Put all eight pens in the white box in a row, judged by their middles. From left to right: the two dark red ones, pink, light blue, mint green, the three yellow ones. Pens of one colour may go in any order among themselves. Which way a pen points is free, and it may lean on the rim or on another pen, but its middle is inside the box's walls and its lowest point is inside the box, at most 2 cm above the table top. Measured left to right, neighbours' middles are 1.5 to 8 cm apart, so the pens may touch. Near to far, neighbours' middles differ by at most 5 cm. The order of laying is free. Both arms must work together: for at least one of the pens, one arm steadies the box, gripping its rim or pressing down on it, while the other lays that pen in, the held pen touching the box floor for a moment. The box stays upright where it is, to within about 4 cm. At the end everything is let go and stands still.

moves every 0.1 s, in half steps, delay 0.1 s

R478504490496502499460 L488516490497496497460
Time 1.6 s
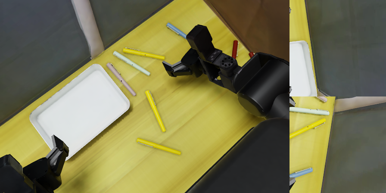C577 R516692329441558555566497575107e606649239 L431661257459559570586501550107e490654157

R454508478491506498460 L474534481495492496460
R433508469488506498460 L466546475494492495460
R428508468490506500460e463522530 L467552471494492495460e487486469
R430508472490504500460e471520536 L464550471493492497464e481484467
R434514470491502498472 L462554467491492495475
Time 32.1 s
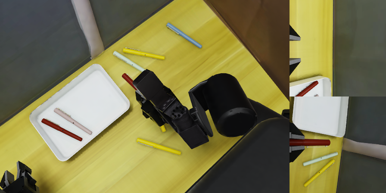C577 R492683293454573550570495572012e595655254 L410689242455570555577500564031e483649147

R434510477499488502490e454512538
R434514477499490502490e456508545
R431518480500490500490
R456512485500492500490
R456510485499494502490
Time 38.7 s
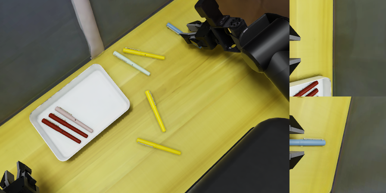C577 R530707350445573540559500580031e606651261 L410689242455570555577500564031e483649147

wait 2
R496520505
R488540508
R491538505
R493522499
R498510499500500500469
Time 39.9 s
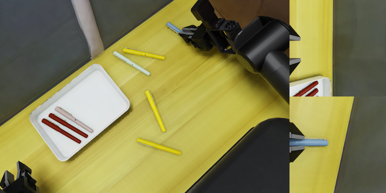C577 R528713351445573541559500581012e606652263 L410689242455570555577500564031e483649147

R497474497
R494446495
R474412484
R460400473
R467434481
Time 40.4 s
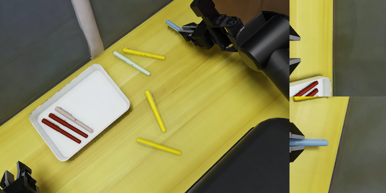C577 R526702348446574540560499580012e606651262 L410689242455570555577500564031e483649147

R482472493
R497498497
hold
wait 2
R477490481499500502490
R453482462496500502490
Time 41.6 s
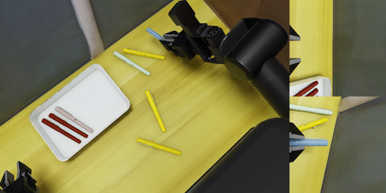C577 R510694335445574539560502580012e598655260 L410689242455570555577500564031e483649147

R459496472497498503490
R452502464
R439504451
R463502470e491502505
R463502470497498503490e492502509
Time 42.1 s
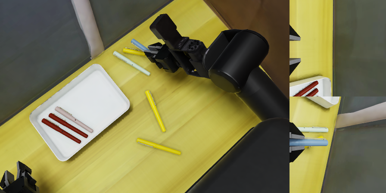C577 R498694326443573538559504581012e591657257 L410689242455570555577500564031e483649147

R457506470
R439508451
R461504469
R463504470496498502490e488502511
R455508466e484502513
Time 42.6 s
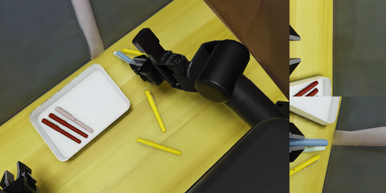C577 R488695317442573536558506581012e586657256 L410689242455570555577500564031e483649147

R444510458
R463506470
R461506469497498503490
R452510467e481502511
R441514452e474502513
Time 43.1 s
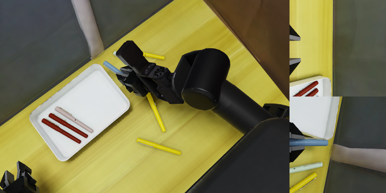C577 R477697309441573535558508581012e581658256 L410689242455570555577500564031e483649147

R466510472
R464510471497498500490
R452512464e476502511
R442514454e470500515
R466510472
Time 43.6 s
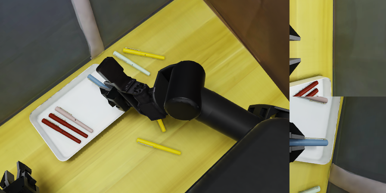C577 R466700300441573534558509581012e576658257 L410689242455570555577500564031e483649147

R466514472499498502490
R454518465
R445522453496498502490e466498514
R464512471e482498529
R469520481
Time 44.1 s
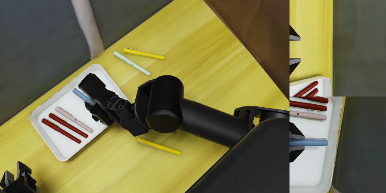C577 R455703290439573532557512581012e569658258 L410689242455570555577500564031e483649147

R459532472
R460530463
R475526477
R482526488
R489522494e492498529
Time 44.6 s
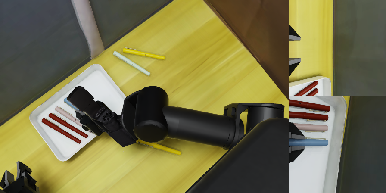C577 R447710284439573532557512581012e564658262 L410689242455570555577500564031e483649147

R496516499e498498532
R501508506500500500514
R500504503500500500508
R500502503500500500506
R502502504
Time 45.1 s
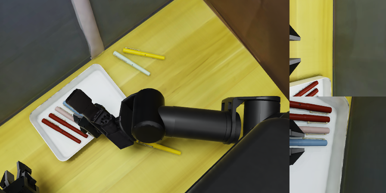C577 R446712283439573531557513581020e563657265 L410689242455570555577500564031e483649147

R502502504
R502502504
R502474501
R502446501
R504410511502500501513e506498531
R511394519502500501513e506496541
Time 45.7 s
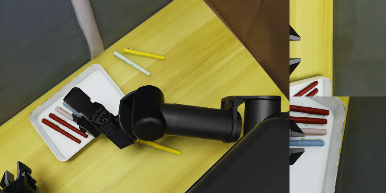C577 R447705283440574531557512581021e563657267 L410689242455570555577500564031e483649147

R519396533503500503509
R524408537
R517450529e513496528
R504482514e508496522
hold
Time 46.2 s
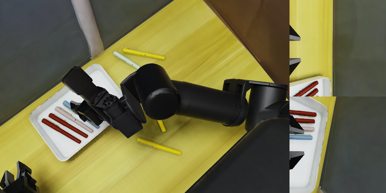C577 R451686289439573532557512581031e565656274 L410689242455570555577500564031e483649147

hold
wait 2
R507504508e509500502
R522516530502500501500e526502503
R545530565e549502506
R571542591506500499500e567502506
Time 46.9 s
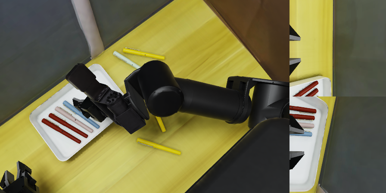C577 R453688293438572532556512582031e569656275 L410689242455570555577500564031e483649147

R591544607510500498500e579498504
R607546607509500495500e583494505
R612540600509498492500e580490506
R607530587509498489500e570486505
R588518566508498491500e556488504
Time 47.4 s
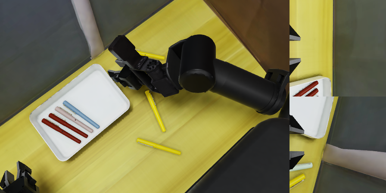C577 R476699317440572535554504584031e587655276 L410689242455570555577500564031e483649147

R555510540504498495500e534490502
R525504517e514496501
R506498505
hold
hold
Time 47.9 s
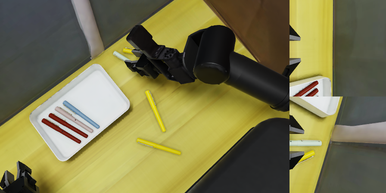C577 R486701324442573536553500584031e593654277 L410689242455570555577500564031e483649147

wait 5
R495530503
R488560508500498500500
R493550502
R497532500
R497530500
R500530497
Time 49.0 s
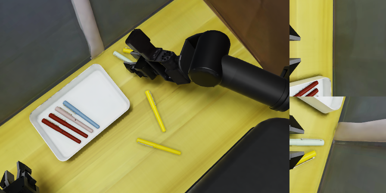C577 R485710326442573536553500585031e593654277 L410689242455570555577500564031e483649147

R500522497
R498510499500498500469
R500506497500498500469
R498502499500500500480
R498502499500500500489
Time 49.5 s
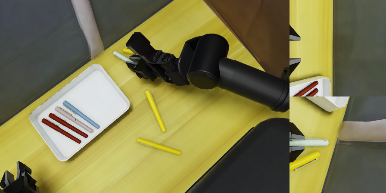C577 R485713326441573536552500585012e593654277 L410689242455570555577500564031e483649147

R498502499500500500489
R498502499501500498489
R498474496
R495444493
R475412480
R461400466
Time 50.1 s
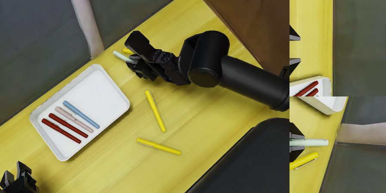C577 R485707324443574536552499585012e592654277 L410689242455570555577500564031e483649147

R466430475
R485470496
R500496503
hold
hold
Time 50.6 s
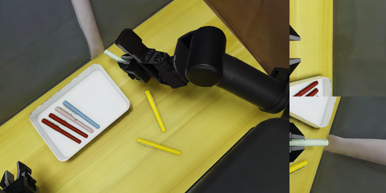C577 R480697320442573536552500585012e587655275 L410689242455570555577500564031e483649147

hold
R481498479496504502490
R460496457495506503490
R450498441493504505490
R452506441495504503490
R450512441495504503490e471504485
R448514437492504504490e472502493
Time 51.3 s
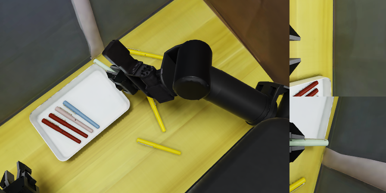C577 R471696310442573536557504582012e580658269 L410689242455570555577500564031e483649147

R467510461
R466514460496502502490
R458520453497504503490
R449524439495502503490e471500497
R467518458e485498519
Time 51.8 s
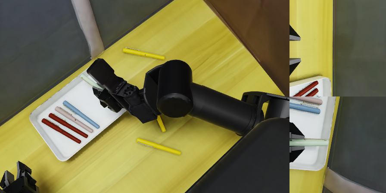C577 R460700299441573536560509580012e574658265 L410689242455570555577500564031e483649147

R471526469499502502490
R466536462497504503490
R465540451e474498500
R476538466e482496519
R486536486500500500490
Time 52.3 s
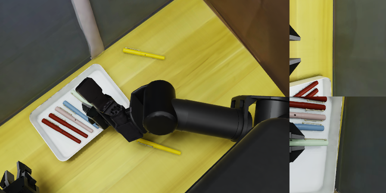C577 R452707289441572535561512578012e569658266 L410689242455570555577500564031e483649147

R495530493
R498520493
R498508496500500500514e498496524
R498502496500500500508e498496524
R500500503501498498506
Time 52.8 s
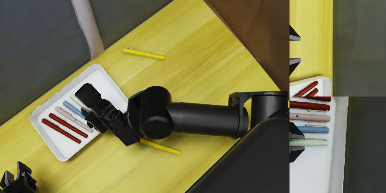C577 R451712288441572535562513577016e567658269 L410689242455570555577500564031e483649147

hold
hold
hold
R500474500
R500444500
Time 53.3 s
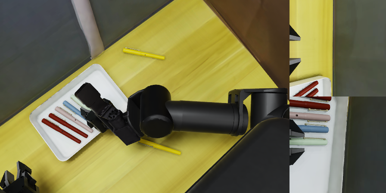C577 R451712288441573535561512578020e568657271 L410689242455570555577500564031e483649147

R504410498502500501513
R514394496502500501513e513496528
R527400486500500503509e522496530
R537410483
R524450483
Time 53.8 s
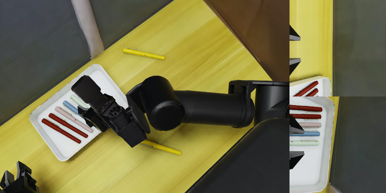C577 R456690286442573536562511578031e570657274 L410689242455570555577500564031e483649147

R507484495
hold
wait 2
R519514492498496496500e514500498
R566550466494484482500e543500494
R629586432486472466500e580498490
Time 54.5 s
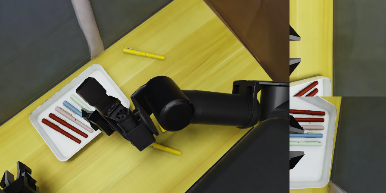C577 R461689283442575533559511580031e575657274 L410689242455570555577500564031e483649147

R674596409483462458500e604492486
R689582403483458458500e608484484
R670556413485462465500e591480486
R613528442489476478500e562484491
R547508476496490492500e527492496
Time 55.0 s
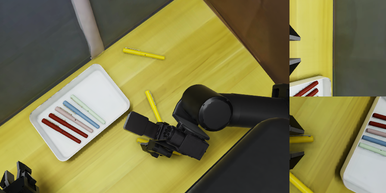C577 R501708262464593506534507594031e595654271 L410689242455570555577500564031e483649147

R509500495
hold
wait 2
R494520498500498500507
R488540496500496500507
R493536497500496500505
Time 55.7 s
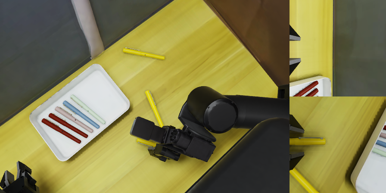C577 R503710260465594504531507595035e598653271 L410689242455570555577500564031e483649147

R500522497
R501510498500500500463
R501504498500500497462
R500502500498500499474
R498502499500500500486
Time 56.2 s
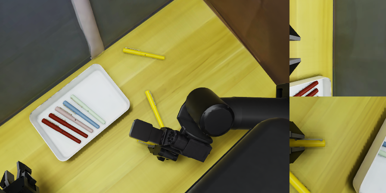C577 R503714259465594504529507595015e598653273 L410689242455570555577500564031e483649147

R500502500500500500486
R500502500500500500486
R497474500
R495446503
R469414516e460510511
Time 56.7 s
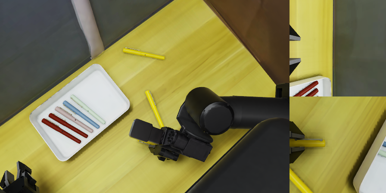C577 R503712260466594504529506595015e596654273 L410689242455570555577500564031e483649147

R452404531e436510531
R459438531
R480480515
hold
hold
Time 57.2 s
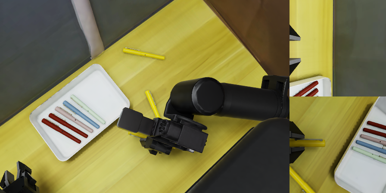C577 R497698263465594504529507595015e588655276 L410689242455570555577500564031e483649148

hold
R477486515500508500504 L507502508500498500494
R455474530499514502500 L512502517500498497494
R446470536497516503500e455494543 L515502523501500496494
R445476540499516502500e456488557 L516500525503500497500
R445480546500512500500 L519504528504498495500
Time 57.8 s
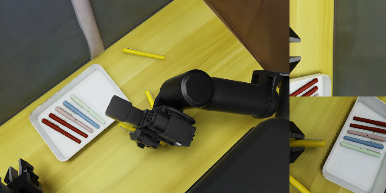C577 R489693268465594505538509592015e582655279 L412690244455571554577499564024e483650150

R441480545500512500500 L522504530
R461488525500508503500 L513502518e492502504
R460492527500510503500e473482543 L515506523501500496500e491502505
R451496535497514500500e464476551 L519512528
R440494549500514500500 L527514537502500494500
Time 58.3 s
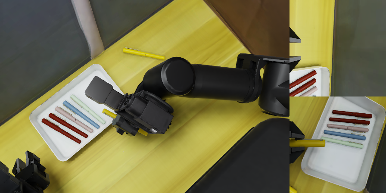C577 R477690277465593508548510587015e572652288 L416691250457572555576496565023e483652153

R463496527502508501500 L517510524
R461504523500508500500 L514514521503498497500
R451512532499512502500e466476536 L517520527503498497500
R439512544499514502500e458468543 L526526534502500494500e494502508
R450528547503512500500 L520526526e486500502
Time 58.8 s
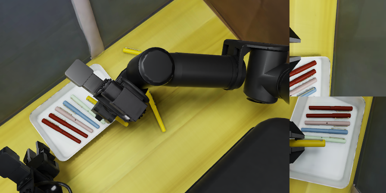C577 R465691285466593510556512582015e562648294 L421695257459572556575492566023e485654157

R451544535500512500500 L512528517
R457550527498510499500 L512528514501500498500
R467558522500508500500e472486509 L508524512
R476564517e480488509 L507522508
R490558512501502498500 L505516504e485496493
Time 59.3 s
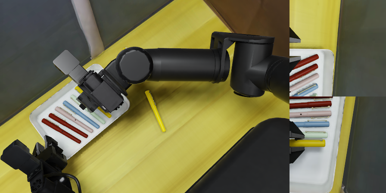C577 R454703293466593513563513576015e554645297 L423702260459572556575491566023e483654158

R497544507 L503512503e482494491
R496536499 L502514501
R498528499 L502512501
R498518499e495492509 L502508501
R498508499500500500514e497492513
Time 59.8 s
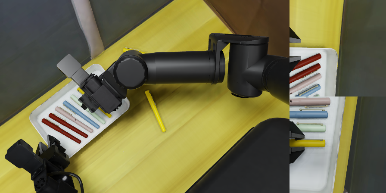C577 R453713294466593513564513576015e552644296 L424705261460572556575490566023e481653157

R502502504501500498508 Le490498497
R502502501500500500505 Le490498497
hold
hold
hold
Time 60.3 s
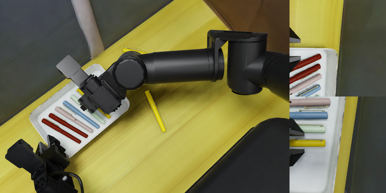C577 R452713294466593513564513576023e552643298 L424705261460572556575490566023e481653156

R502472501 L500500500500500497494
R502444501 L500500500501500498494
R501426506500500503509 L496500499500498500489
R504426511500500503509 L501502498500500500490
R506434512502500501507 L501502498500500500491
R504450508 L502500501500500500494
